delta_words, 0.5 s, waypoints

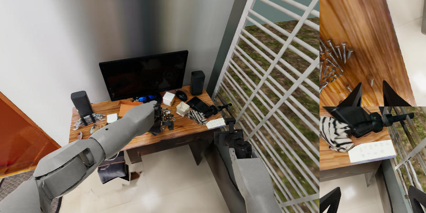R 340 734 423, 6 63 77, 99 -12 2, 89. L -31 803 466, 0 100 0, -11 0 -99, 26. Base. Camera 826, 0 77 63, 100 0 0

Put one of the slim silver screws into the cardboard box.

L left 2 down 9 away 1 tipaway 0 open 1 B500500500
